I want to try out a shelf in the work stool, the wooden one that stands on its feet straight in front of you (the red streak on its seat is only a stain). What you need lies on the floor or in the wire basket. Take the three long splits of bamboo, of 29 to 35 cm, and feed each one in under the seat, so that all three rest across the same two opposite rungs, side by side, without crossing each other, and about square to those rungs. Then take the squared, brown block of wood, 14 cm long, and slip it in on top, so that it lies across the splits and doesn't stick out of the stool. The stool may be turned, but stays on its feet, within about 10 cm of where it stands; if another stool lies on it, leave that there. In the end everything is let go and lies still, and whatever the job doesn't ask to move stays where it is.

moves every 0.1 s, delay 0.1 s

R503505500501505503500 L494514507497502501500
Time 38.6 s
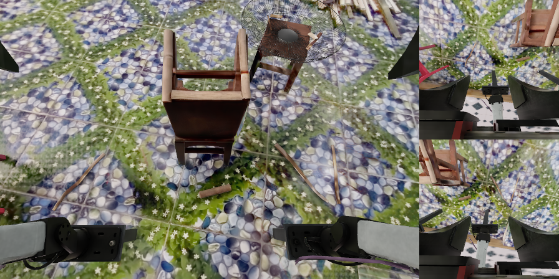C566 R586558309498588547600502501087 L409560309501588547600499500087

R506511501501510506500 L488528514494504501500
R510521500499517509495 L481547519489506502493
R511525499500521511495 L476557522487508503493
R512531499499524513493 L474563521486510504490
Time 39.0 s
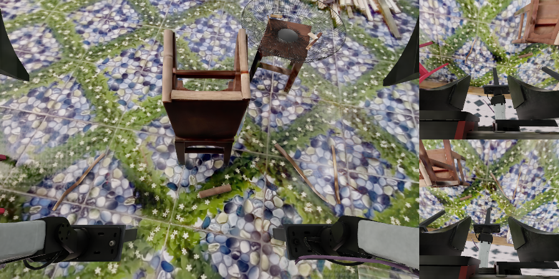C566 R589565308499591543599505491084 L406570311502593538600499498083

R512535500498525514500 L471564521486511506494
R514543504496526515494 L470566520486511506491
R515549506495527516500 L470568520487512505494
R515553506494528516493 L471569518488512504491
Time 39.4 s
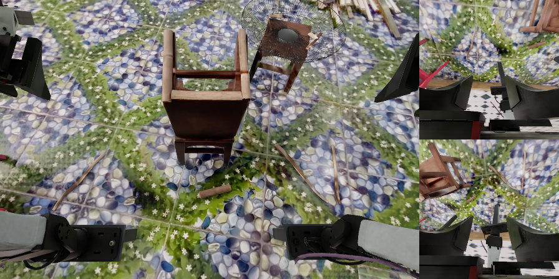C566 R595579306499594535593514465077 L399592316503598520599499489072

R515555507494528516495 L472569516488512504494
R514554505495528516494 L473570515489512504492
R514551504496529515500 L473571513489512504495
R514549503497529514494 L472570514490512505491
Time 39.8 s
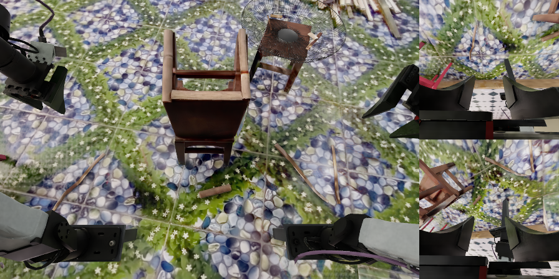C566 R601598304495597525576520439070 L392615322503600506598498479063

R514549503497529514495 L471568515491512505494
R513550501498530514493 L471568514492513505492
R513551500498530513500 L470566514493513506495
R512550499498530513494 L470566514494513506494
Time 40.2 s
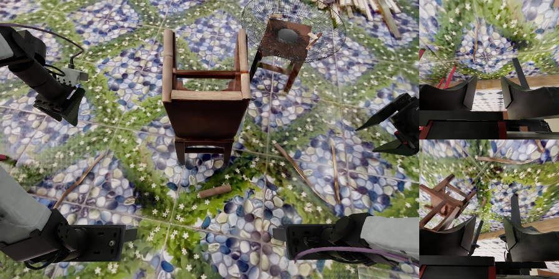C566 R607615302492598520553522418062 L386639325501600494595497469053

R512550500498530513500 L470567512494512506500
R512550499498531513494 L471569509494512506500
R511550497498531513500 L472570506493512506500
R510550496499531512494 L473569504494512506500
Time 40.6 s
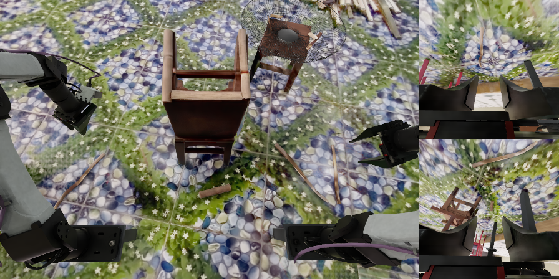C566 R612632300488598518524521405056 L379662327497599487591498459049

R509550495499531512500 L474568504494513506500
R509550495499532512495 L475563502495512506500
R509550495499532512500 L476559501495512505500
R508551494499532512500 L480551498496510505500
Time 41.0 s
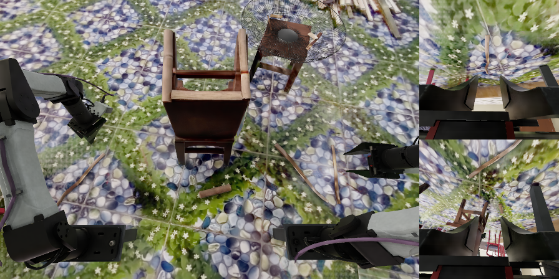C566 R616649296484597518492517402050 L373685328491598483586499450049

R508551493500532512500 L482546497496509504500
R507550492500532511500 L486541495497507503500
R507549492500532511500 L488538495497505503500
R513547496501532509500 L496531490496503500500
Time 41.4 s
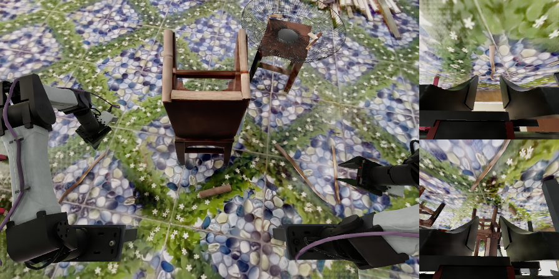C566 R619667291482596520461511408049 L370700329487598483583501444049

R520547500502532507500 L504524488495501498500
R520544500502531506500 L505514489495501498500
R521541500503530505500 L503507492496501498500
R517537499503528505500 L502504493496500498500
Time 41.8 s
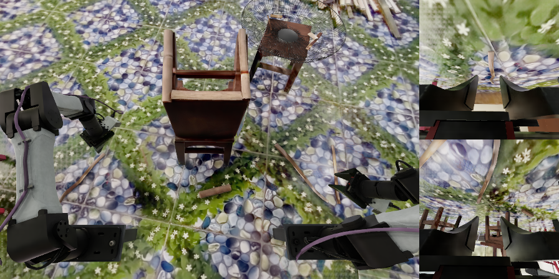C566 R623683287483596523435506424049 L370707327487598482582501443049

R512534498503526506500 L502503493496500498500
R508532499503522506500 L503504492496501498500
R505531501503518506500 L504505489495501498500
R502531504503513505500 L505504488495501498500
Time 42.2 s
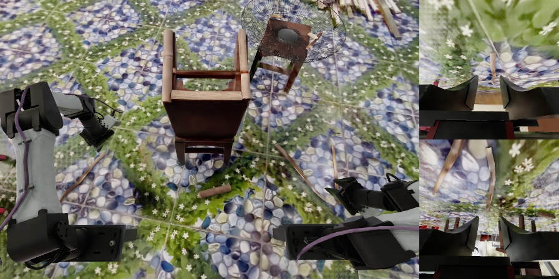C566 R627695285486596526419504441049 L369707328487598483582502443049

R498531507503510504500 L504503490495501498500
R491526504501505505500 L503499493497500499500
R486522500499502506500 L501498497
R488513500499501505500 L501498498
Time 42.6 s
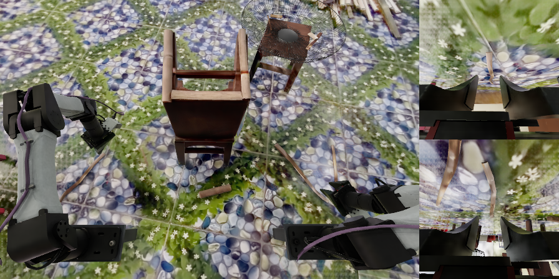C566 R627705285487595527415504447049 L370708326488597480582499443049

R490507500499500505500 L501498499
R491503501500500505500
R491503500499501505500
R490503499499501505500
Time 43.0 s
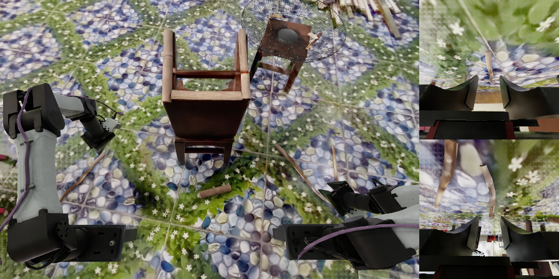C566 R627706285487595527415504447049 L370708326488597479582498443049

R489503499499501505500
R489502499499501505500
R491501499499500504500
R493500499500500504500
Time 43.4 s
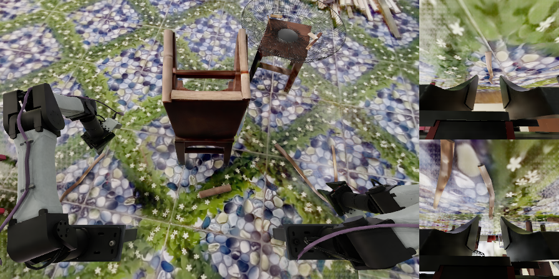C566 R626707285486595526415502448049 L370708325488597479582498443049

R494499499500500503500
R495499499 L499499501
R495499499 L499498502
R496499500 L499498502
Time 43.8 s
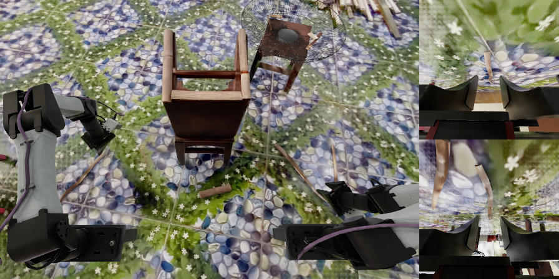C566 R625707285485595526415500448049 L371708325488597479582497443049

R497499500 L499498503
L498498503
L498498503
L499498503
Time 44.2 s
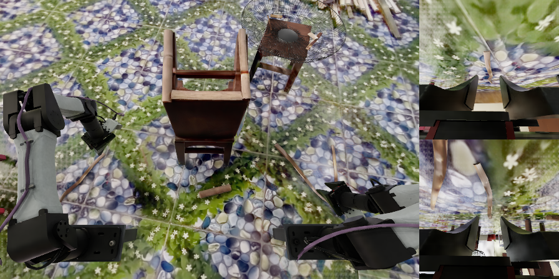C566 R625707285484595526415500448049 L371708325488597479582497443049

L499498503
L499498503
L499498503
L499498503
L499498503
L499498503
L499498503
L499498503
R501506501 L498504502500501500500
R501511502 L497509502
R499520503 L495518502
R503525506 L495528500500502500500
R507526509 L498537490497503499500
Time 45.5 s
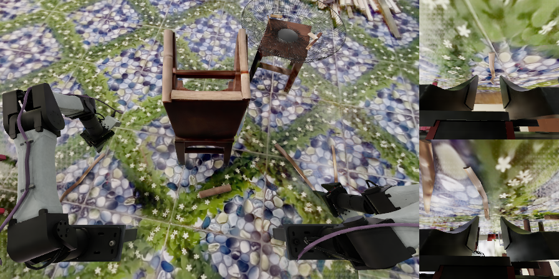C566 R622711284481595525415496448049 L369707329487598483582501443049

R510523510502500496500 L502544478494503498500
R512518510502500495500 L502541476494502498500
R513514510502500495500 L501535480495502498500
R513512509502500495500 L499528485496502499500
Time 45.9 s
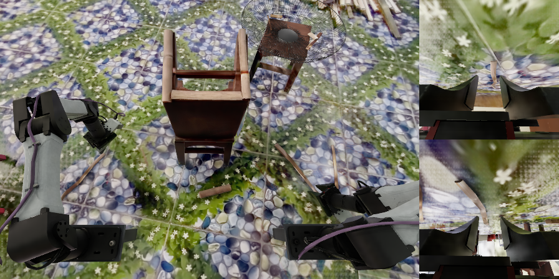C566 R620718284479595524415495448049 L369715329487598482581500442049

R513511509502500495500 L499526487497502499500
R512508508502500496500 L501524484496501499500
R511508507502500496500 L502526481495501498500
R511509507502500496500 L502527480495501498500
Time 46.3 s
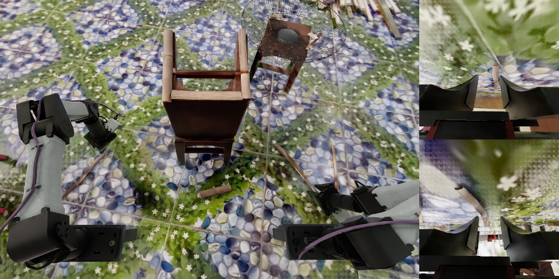C566 R621721285480595524415495448049 L368717330486598484581502441049

R510507507502500496500 L503525479494501498500
R509507507502500496500 L504524478494501498500
R510506507502500496500 L504524478494501498500
R511505508502500495500 L504522478494501498500
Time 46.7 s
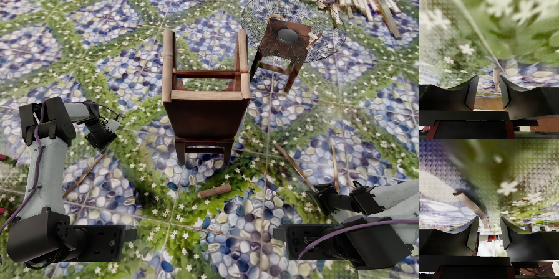C566 R621723285480595524415495448049 L367719330486598485581502442049

R511503507502500495500 L504521478494501498500
R511502507502499495500 L504519478494501498500
R511502507502499496500 L504519479494501498500
R511502506502499496500 L504519479494501498500
